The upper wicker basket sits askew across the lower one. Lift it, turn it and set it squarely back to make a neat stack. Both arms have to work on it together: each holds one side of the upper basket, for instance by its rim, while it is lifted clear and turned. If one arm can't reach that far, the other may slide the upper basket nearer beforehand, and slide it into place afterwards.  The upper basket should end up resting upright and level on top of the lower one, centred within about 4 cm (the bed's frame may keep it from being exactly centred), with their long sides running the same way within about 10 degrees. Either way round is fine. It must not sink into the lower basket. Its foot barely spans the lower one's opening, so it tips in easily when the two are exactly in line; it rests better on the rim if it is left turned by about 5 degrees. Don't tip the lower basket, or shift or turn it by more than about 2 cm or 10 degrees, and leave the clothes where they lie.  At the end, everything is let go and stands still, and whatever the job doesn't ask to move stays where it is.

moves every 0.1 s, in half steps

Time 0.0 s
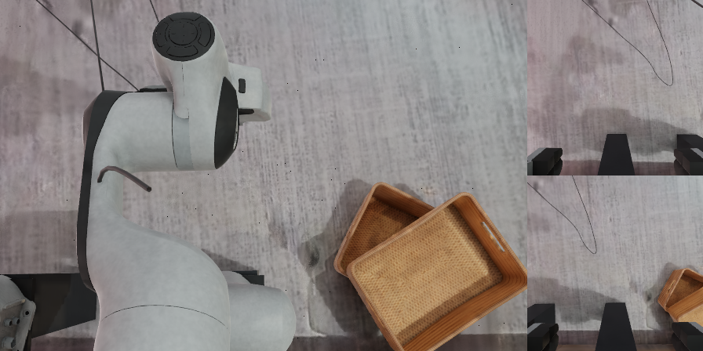C579 R479698311500600497600500502078e481609198 L356692311499600502600501502078e357610193

R514502504500502500500 L516502498
R528502509500504500500 L530504498498498499500
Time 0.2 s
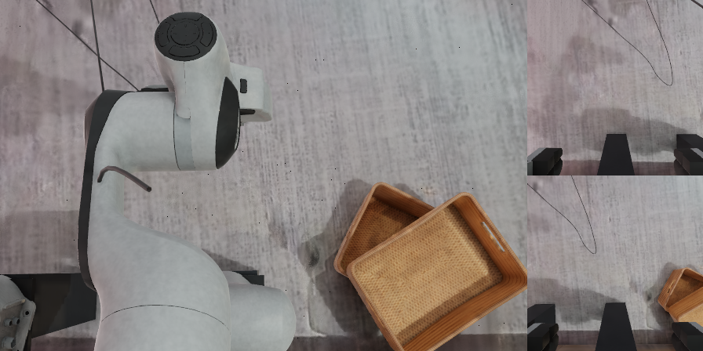C579 R480698311500600497600500500078e481609199 L357692311499600502600501502078e357610193

R562508519500510500500 L570512495498494499500
R582512524500514500500 L594518494496492500500
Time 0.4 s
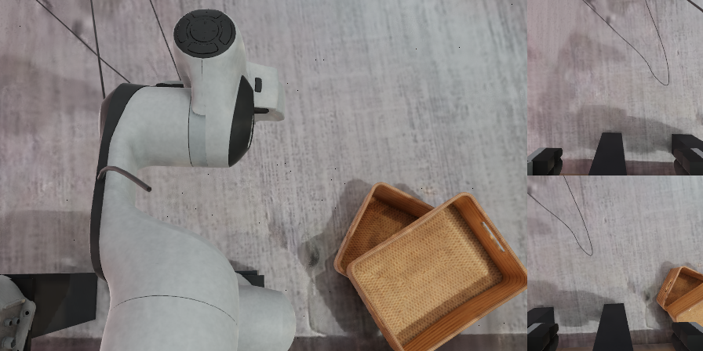C579 R487699313500600497600500496078e481608201 L365693310499600501600501504078e356610194

R604520527500516500500 L617530492496492500500
R611524524501516498500 L620538494496490500500
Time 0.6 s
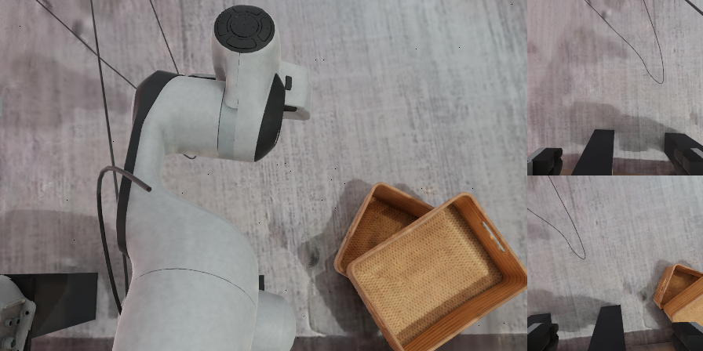C579 R498701315499600497599500489078e481606206 L377697309499600499600501508078e357609197

R616532520501516498500 L622546496497490498500
R616536513501516498500 L624552497495490497500
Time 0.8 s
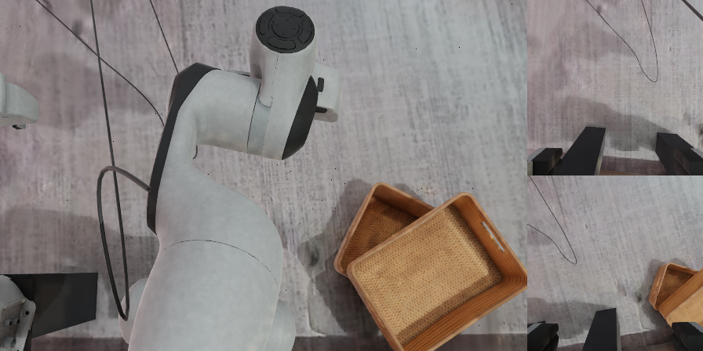C579 R510705317500600498598500483078e481605212 L389702308500600498599500511078e358607202

R613542509500518500500 L621556497495490497500
R611542505500518500500 L616560497494490498500
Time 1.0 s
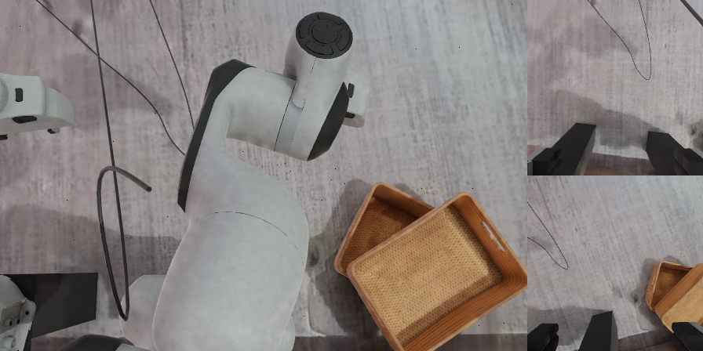C579 R519708317499600498597500477078e483604217 L398706307501600496599500514078e359605207

R609548501500518500500 L616562497496490500500
R608550499501518498500 L614566497497490498500
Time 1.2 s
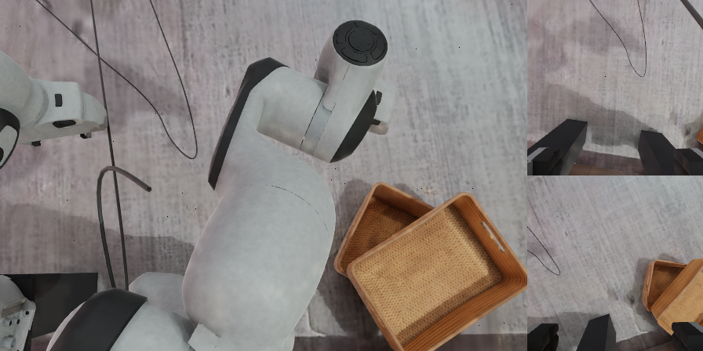C579 R533714317499600498595500469078e486603227 L413714306501600494598500518078e363604219

R607554493501516498500 L612570496497490498500
R605556492501516498500 L610574495495490497500
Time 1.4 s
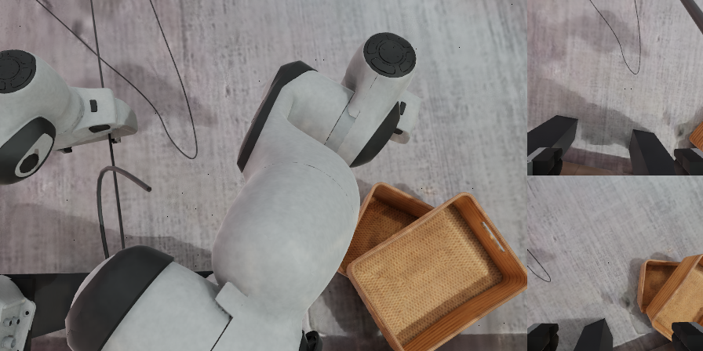C579 R544720315500600498593499463078e490603234 L424722305503600492598499522078e367604230

R603562488500518500500 L609576497494490498500
R600564486500518500500 L608576499496490500500
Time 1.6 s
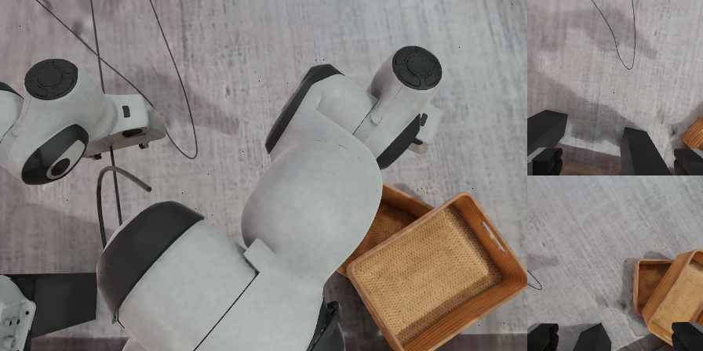C579 R554726313500600498590499456078e494605242 L435730305504599490597499525078e371606242

R599568483502518501500 L608578499496490500500
R597568482503518499500 L608578496497490498500
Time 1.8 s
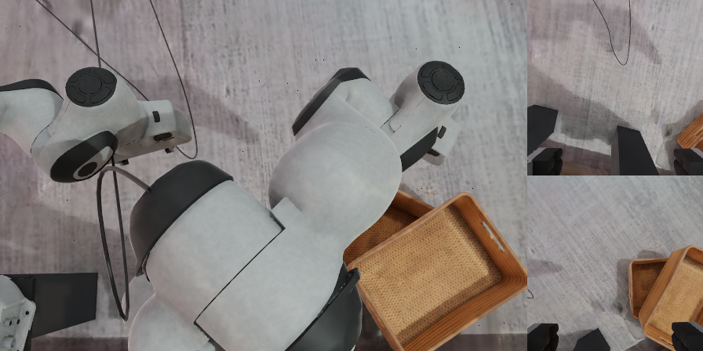C579 R565733311499600498586500450078e498608251 L446738304505599489596499529078e375610254

R594572480503518499500 L606582495497490498500
R591574480500518500500 L602582497496490500500
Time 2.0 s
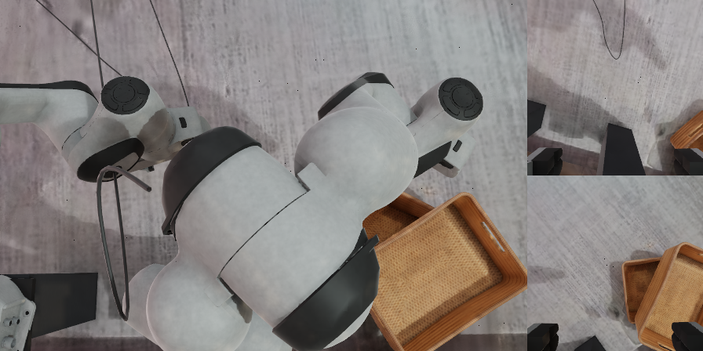C579 R574741308500600499583499444078e503612259 L457746303506599487595499532078e381616265

R588576478500516500500 L605584496496490500500
R588580478500516500500 L604584498496490500500
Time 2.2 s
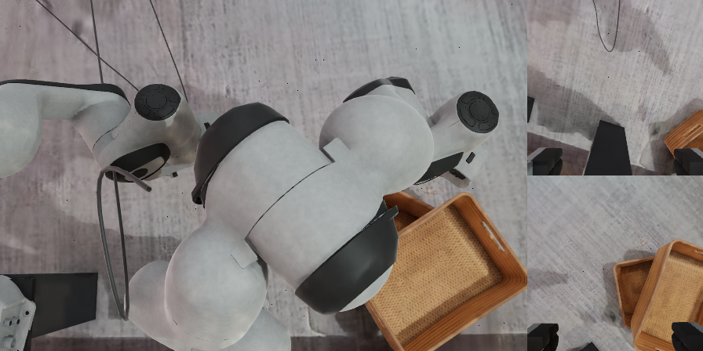C579 R583749305500600498579499438078e510617266 L467755302507599485593499536078e388624272

R583582475503518499500 L602584497497492498500
R580584476503518499500 L600584496497492498500
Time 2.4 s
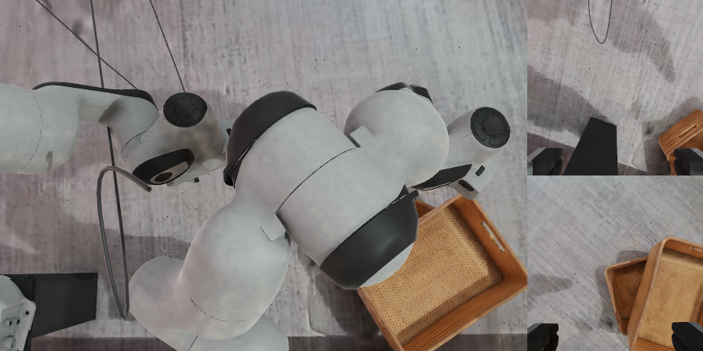C579 R591757302500600498574499433078e517624271 L478763301508598484592499538078e396633276

R577586476503518499500 L601584494497490498500
R575590477502518501500 L601586494497490501500
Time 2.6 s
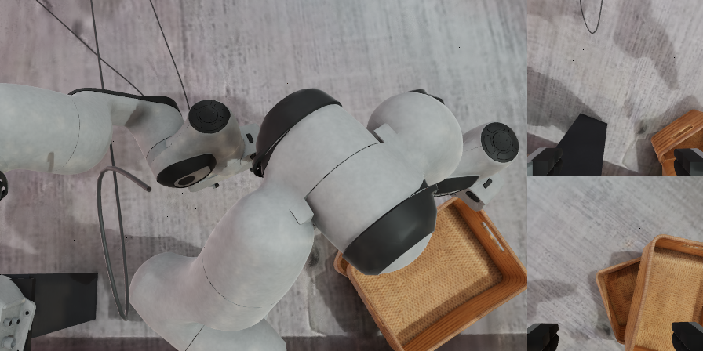C579 R599766299500600499569499428078e524631274 L488772300509598483591499542078e403643279

R572594477502516501500 L603586493496490500500
R567594477503516499500 L600584493496490500500
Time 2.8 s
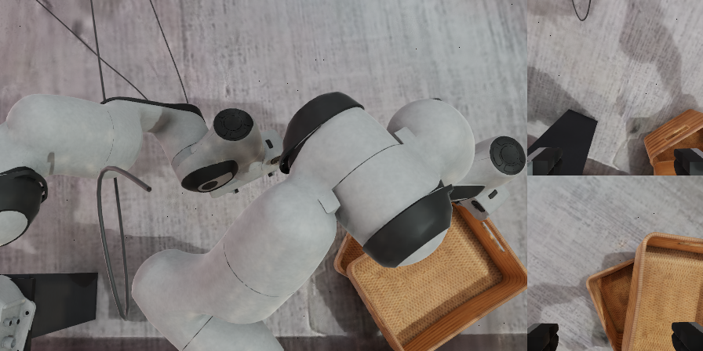C579 R606776296499600499564500423078e532640276 L498781299510598481589499545078e411653279

R555590481503516499500 L591576492496492500500
R547586483501514498500 L585570493497492501500
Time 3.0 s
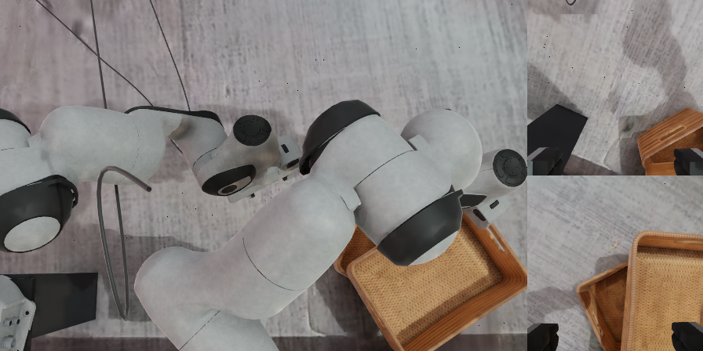C579 R611785293499600499560500420078e537648276 L507788297511597480588500548078e416664278

R536572488501512498500 L574554493497494501500
R529562492501510498500 L563548495497494501500
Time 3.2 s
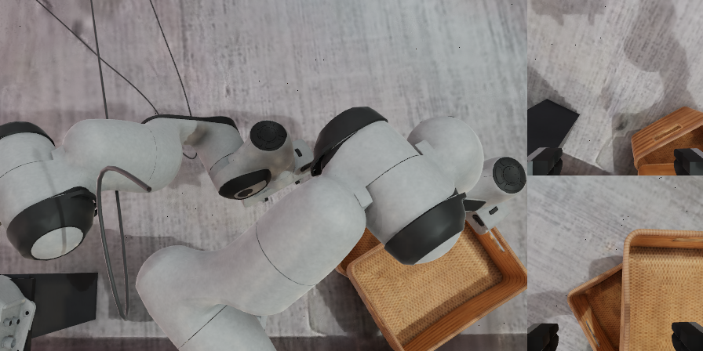C579 R614792291500600499556500417078e541655277 L514794296512597480587500550078e420672276

R517540499502508501500 L540530497
R512526500 L527520499
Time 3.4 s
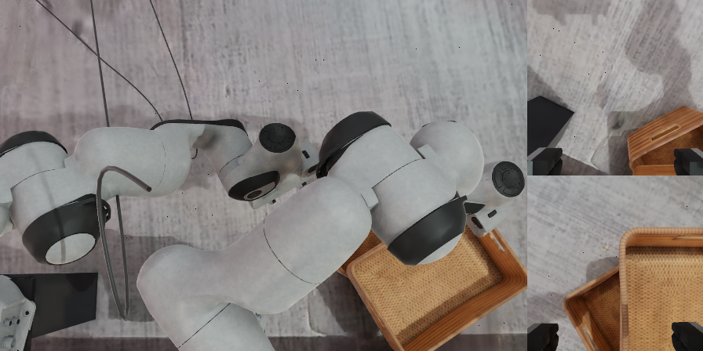C579 R616796291500600500554500416078e543658277 L517797296512597479586500551078e422677275

R505512503 L510506499
R502504501 L504502500
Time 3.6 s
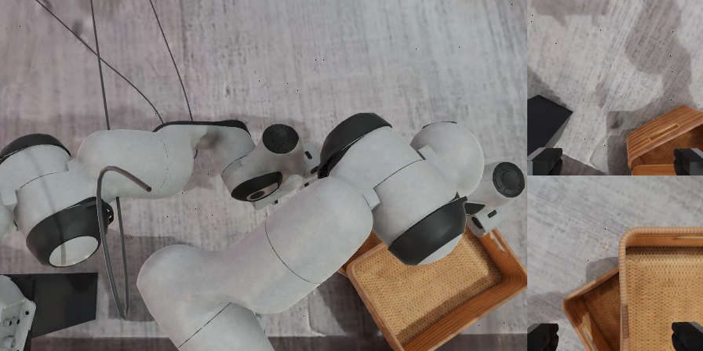C579 R616797291499600500554500416078e543659277 L518797296512597479586500550078e423679274

L499502502
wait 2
R504516500
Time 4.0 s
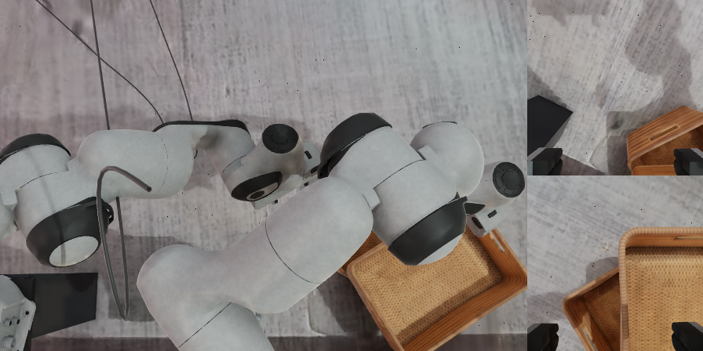C579 R616797291499600500554500416078e543659277 L518797296512597479586500551078e423679274

R511532498
R515558495500502500500
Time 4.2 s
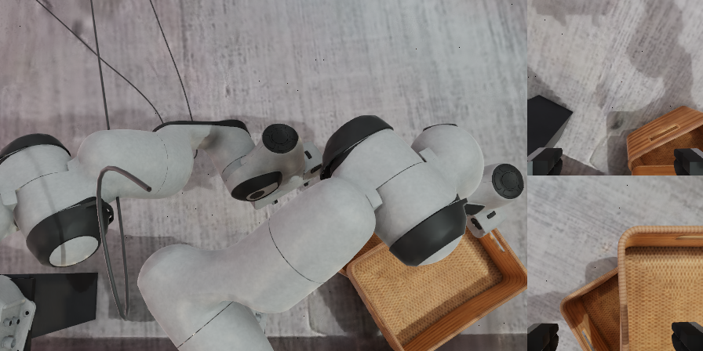C579 R617799291499600500554500416078e544661276 L518797296512597479586501551078e423679274

R514572497
R508576503501502498488
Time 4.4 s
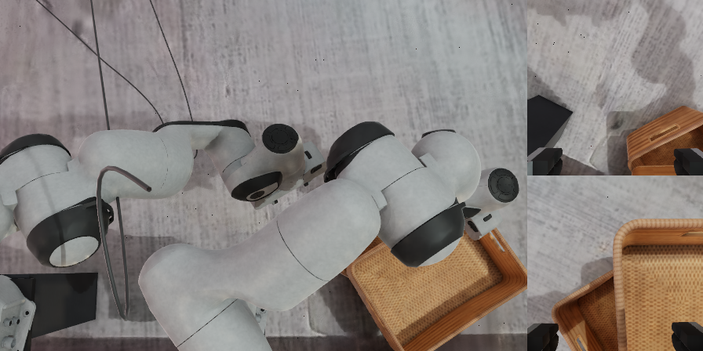C579 R618807290499600500553500415078e546668276 L518797296512597479586501551078e423679274

R507574504501502498488
R505564503501500498487
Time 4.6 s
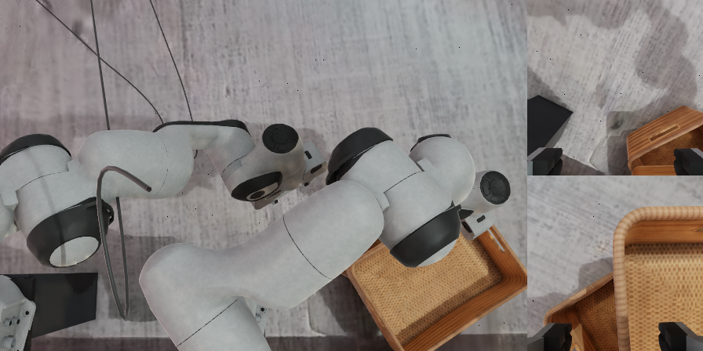C579 R618814290499600500553500415059e548675276 L518797296512597479586501551078e423679274

R504558500500500500495
R503540502500500500485
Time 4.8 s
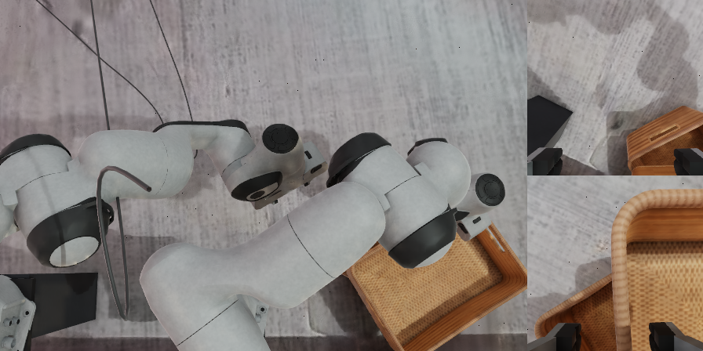C579 R619820290499600500553500415046e549681276 L518797296512597479586501551078e423679274

R503526502
R503508502500500500495
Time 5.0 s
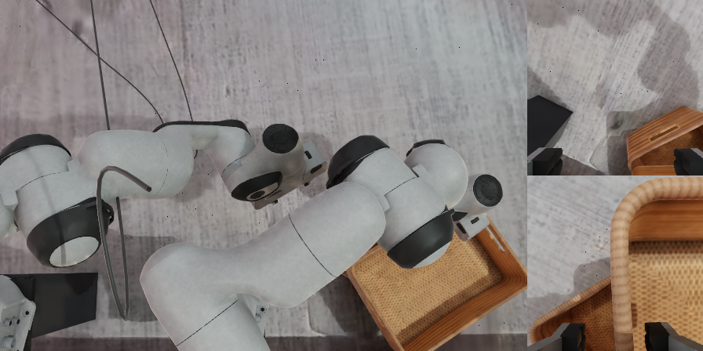C579 R619823290500600500553500415040e549684276 L518797296512597479586501551078e423679274

R500502500500500500506
hold
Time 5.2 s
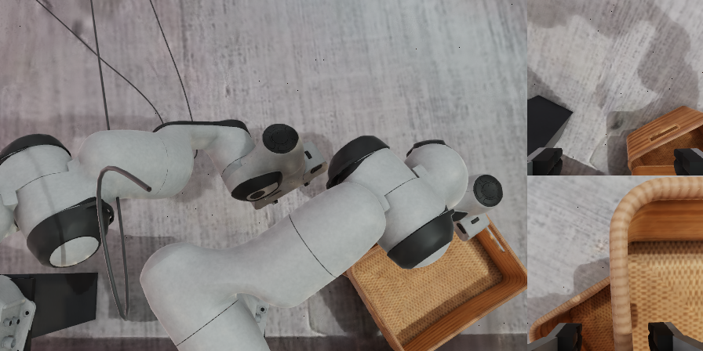C579 R619823290500600500553500415045e549684275 L518797296512597479586501551078e423679274

hold
hold
R500502500500500500460
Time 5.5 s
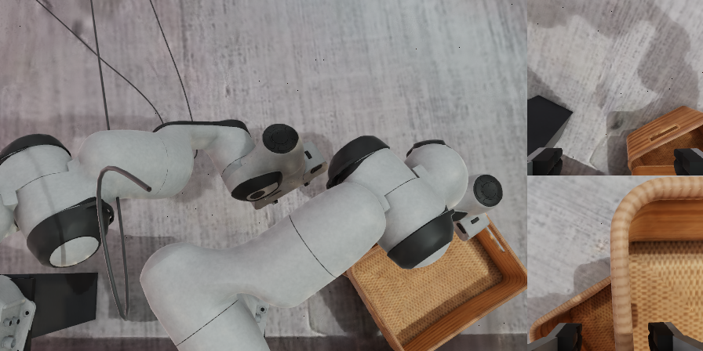C579 R619823290499600500553500415045e549684275 L518797296512597479586501551078e423679274

R500502500500500500460
R500500500500500500468
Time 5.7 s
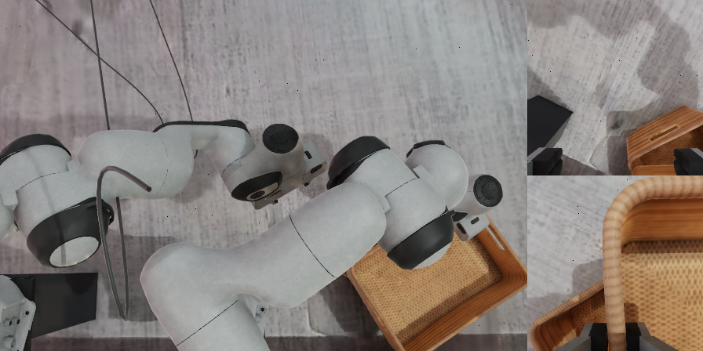C579 R619823290499600500553500415009e549684275 L518797296512597479586501551078e423679274

R502500501500500500490
R499500502500502500491
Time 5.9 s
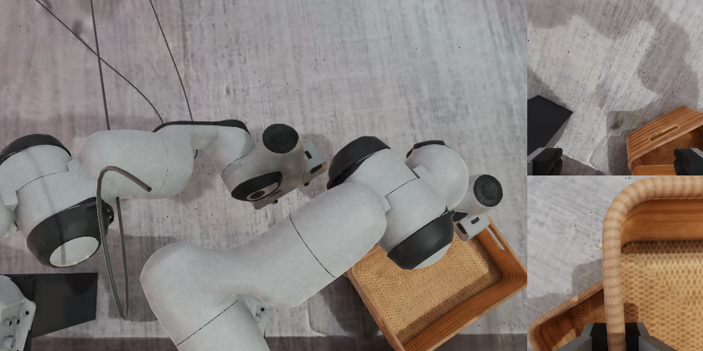C579 R619823290500600500553500415009e549684275 L518797296512597479586501551078e423679274

R499500502500502500491
R499500502500500500491
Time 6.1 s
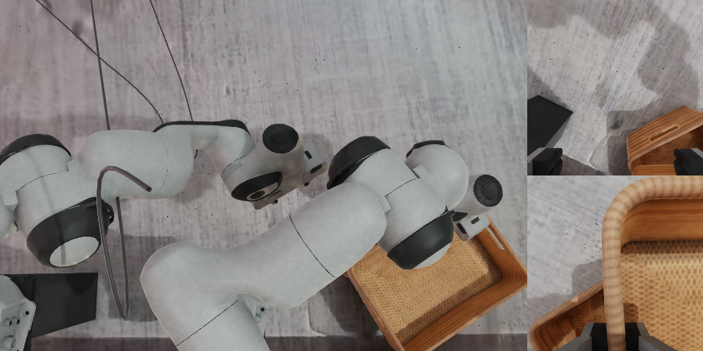C579 R619823290500600500553500415009e549684275 L518797296512597479586501551078e423679274

R492496509
R486490517
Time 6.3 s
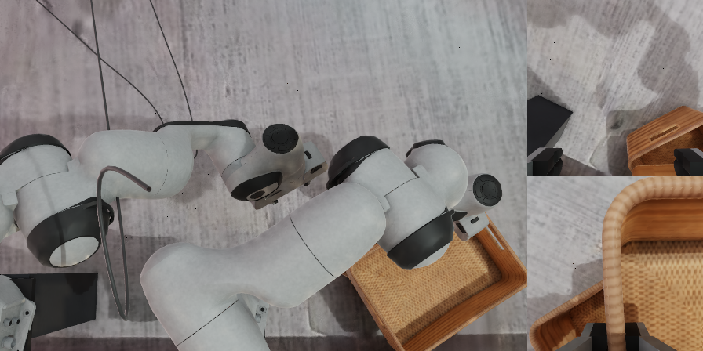C579 R619823291500600500553500415009e549684275 L518797296512597479586501551078e423679274

R472490536
R460490550
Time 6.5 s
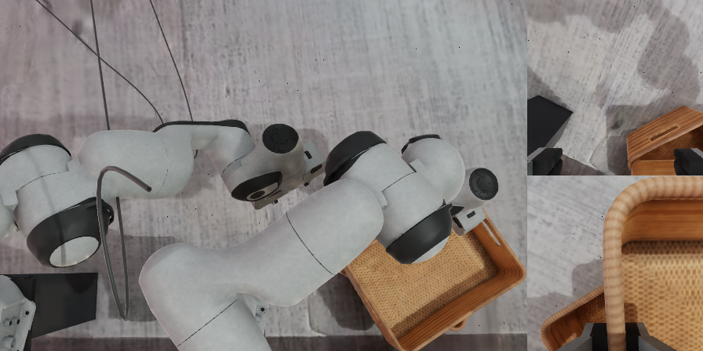C579 R615823295499600500553500415008e547682278 L518797296512597479586501551078e423679274

R448494562
R445494567500502500492
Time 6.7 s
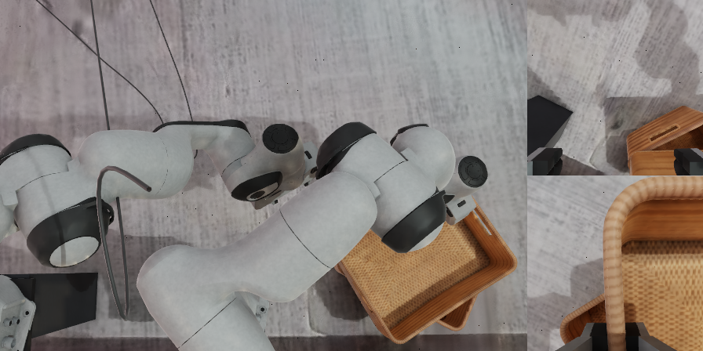C579 R610823302499600500553500415008e544681282 L518797296512597479586501551078e423679274

R444494568
R445494570500504500492
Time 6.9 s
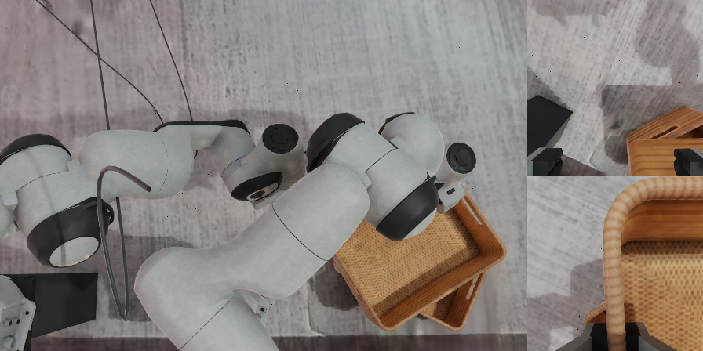C579 R604822309499600500552501415008e541681286 L518797296512597479586501551078e423679274

R445494570
R444494571
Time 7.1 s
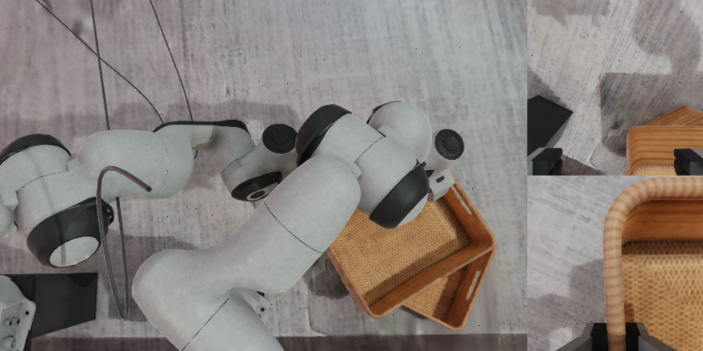C579 R598822317499600500552501414008e537680289 L518797296512597479586501551078e423679274

R445494570
R447494568
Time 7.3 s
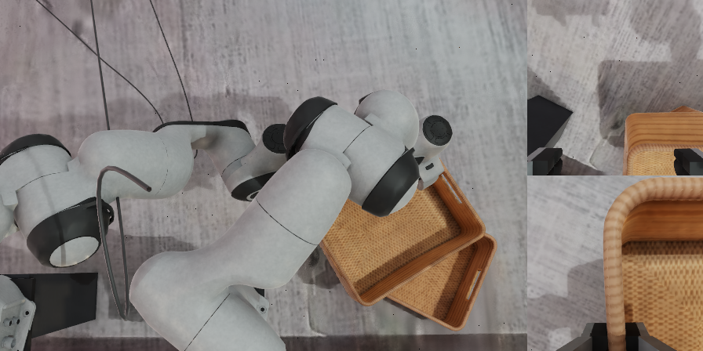C579 R592822324499600500551501414008e533680293 L518797296512597479586501551078e423679274

R447494568
R445494570499502497492
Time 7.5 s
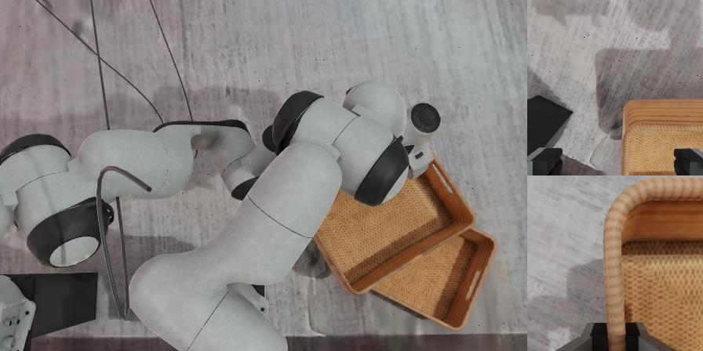C579 R586822332499600500551501414008e529680296 L518797296512597479586501551078e423679274

R446494572
R447498571
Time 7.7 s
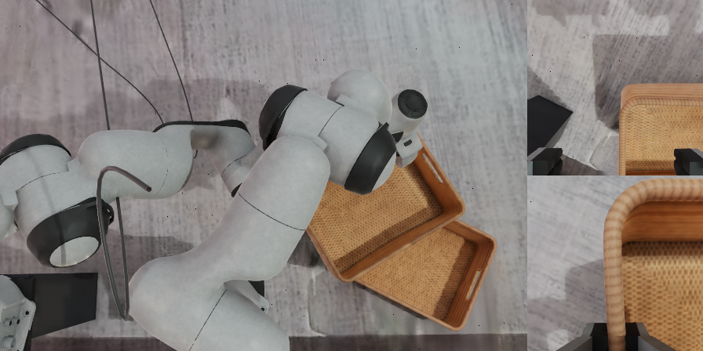C579 R580821339500600500551500414008e524680300 L518797296512597479586501551078e423679274

R451500568500502500492
R453500565
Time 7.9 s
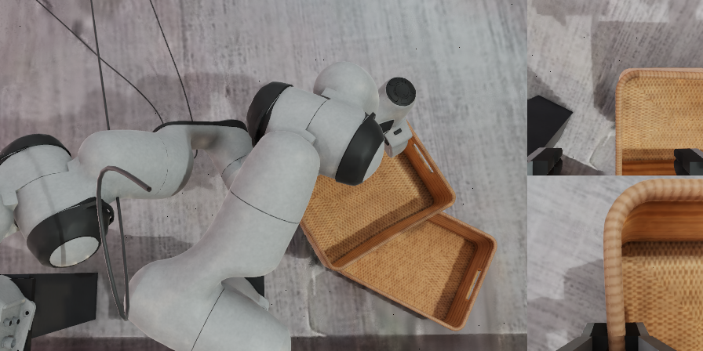C579 R574822346500600500550500414008e520681302 L518797296512597479586501551078e423679274

R460500558
R465502551
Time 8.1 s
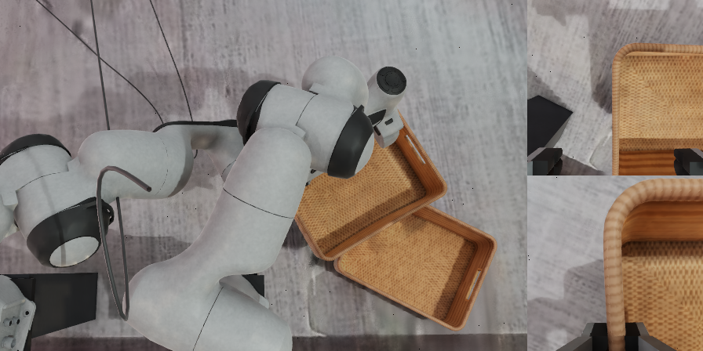C579 R570822352500600500550500414008e516683304 L518797296512597479586501551078e423679274

R479504532
R490502520
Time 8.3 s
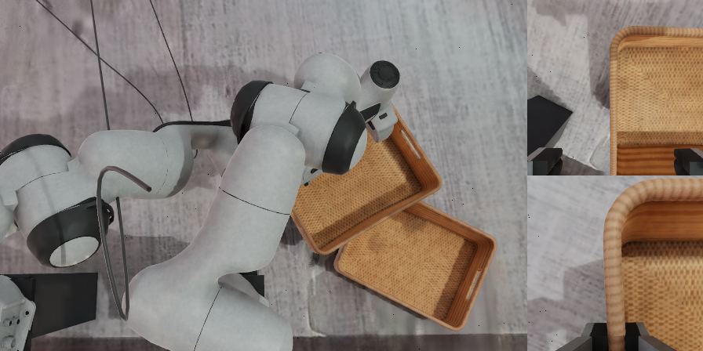C579 R567823355500600500550500414008e515684305 L518797296512597479586501551078e423679274

R499498509
R502498504
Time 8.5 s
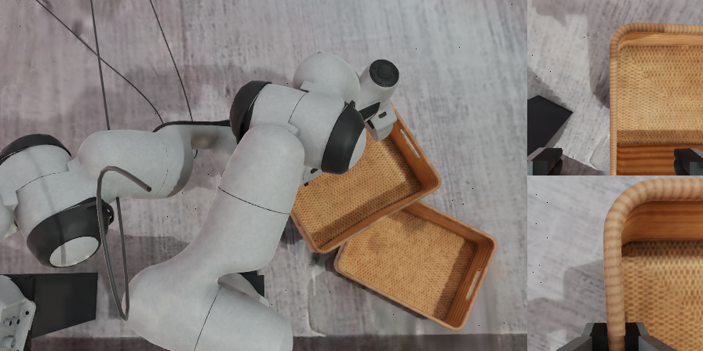C579 R567823355500600500550500413008e514684305 L518797296512597479586501551078e423679274

R503498502
R503498502
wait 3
L508512484
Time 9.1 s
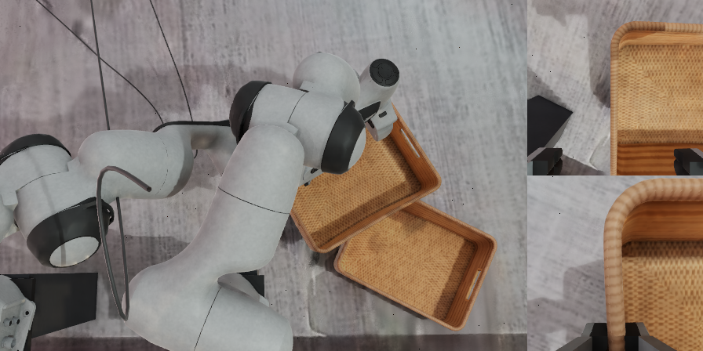C579 R567822356500600500550500413008e514684305 L518798296512597479586501551078e423679274

L518522469
L531544449
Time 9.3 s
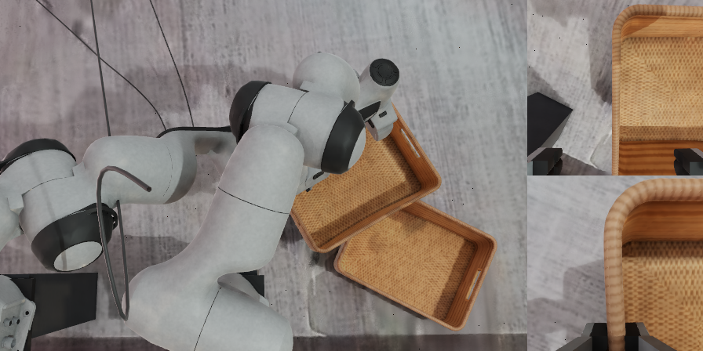C579 R567822356500600500550500413008e514684305 L520801291511597479586501550078e424682272

L537556443
L535568446501498498488
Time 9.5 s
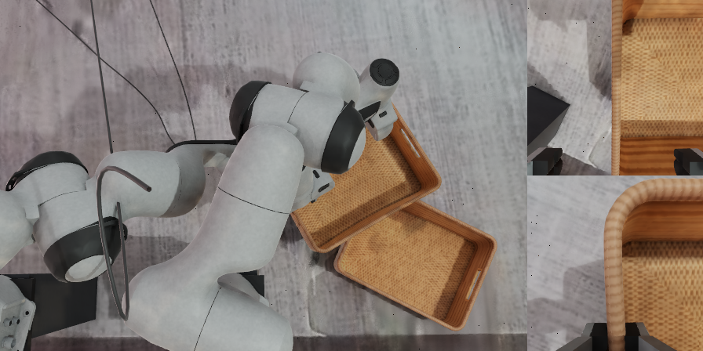C579 R567822356500600500550500413008e514684305 L524807285511597479586501550073e427689268

L530570453501498498488
L523568468501500498487
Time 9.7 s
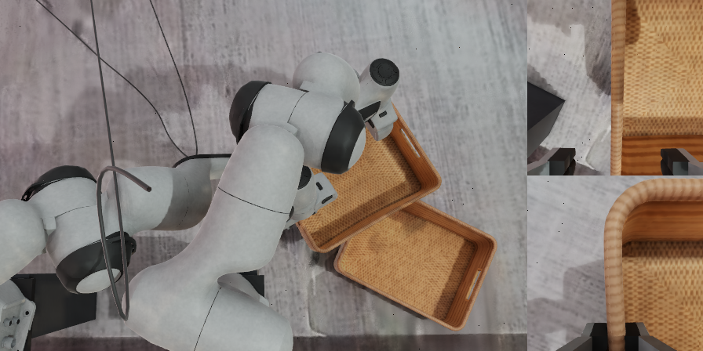C579 R567822356500600500550500413008e514684305 L527814280512597479586500551060e428697264

L520564477500500500495
L512546489500500500486
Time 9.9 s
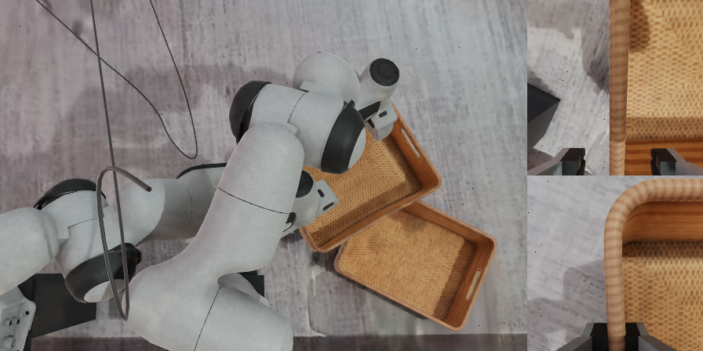C579 R567822356500600500550500413008e514684305 L528821278512597479586500550049e428705260

L509528497
L504508500500500500460
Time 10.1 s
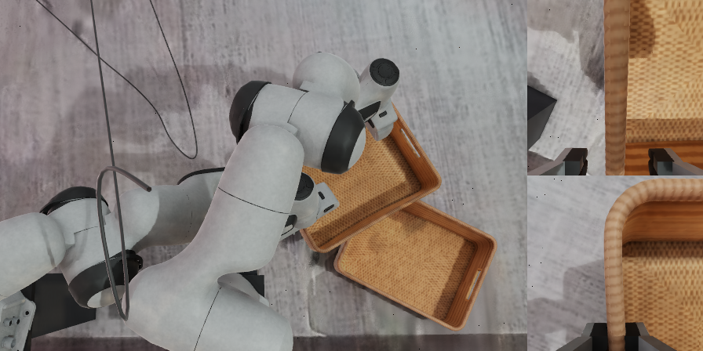C579 R567822356500600500550500413008e514684305 L529823277512597479586500550037e427710258

L502500501500500500460
L500500500500500500469
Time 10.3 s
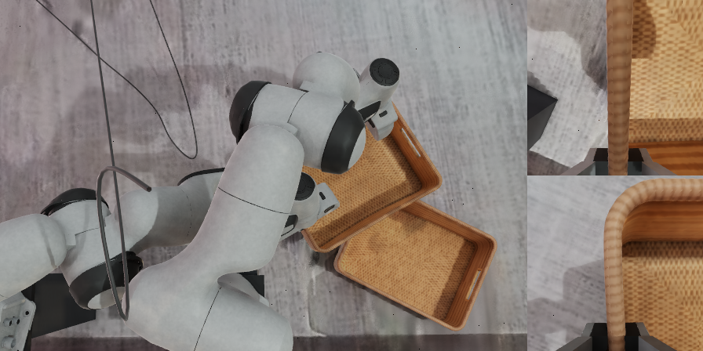C579 R568822356500600500550500414008e514684305 L529823277512597479587500550009e427710258

L501498503500498500491
R498502496 L498500503500498500491
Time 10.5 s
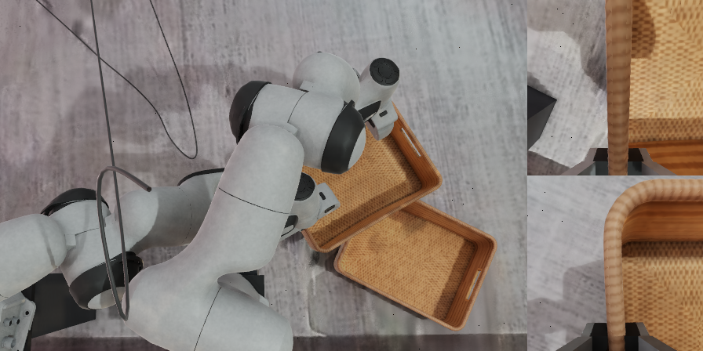C579 R568822356500600500550500414008e514684305 L529823277512597479587500550009e427710258

R498502496 L498500503500498500491
R499494497 L498492503
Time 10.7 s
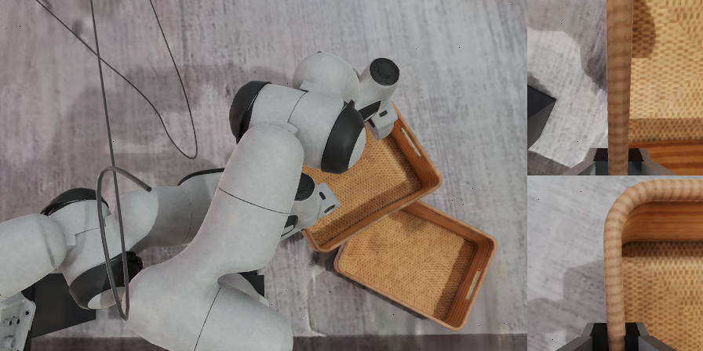C579 R568822356500600500550500414008e514684305 L529823277512597479586500550009e427710258

R499484497 L498484503
R499468497 L498468503
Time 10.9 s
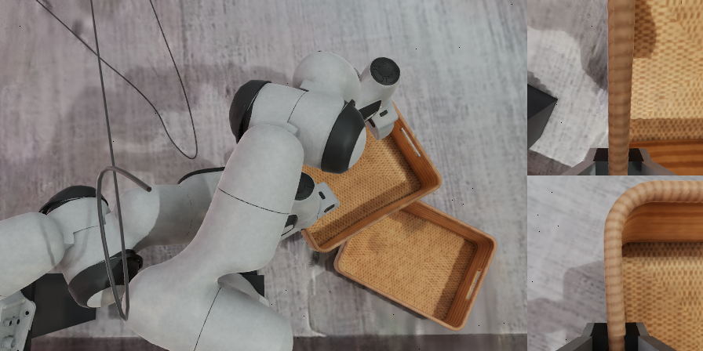C579 R568821356500600500550500413008e514683305 L529822277512597479586500551009e428708259

R498458496 L501458503
R510460488499506502492 L499458502500506500492
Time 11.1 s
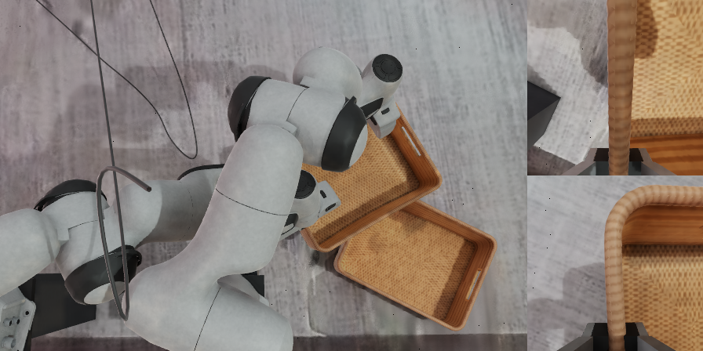C579 R568816356500600500550500413007e514679305 L529817277512597479587500550009e428702261

R525466480499512502493 L497464501500512500492
R550478459499522502493 L493476500500522500492
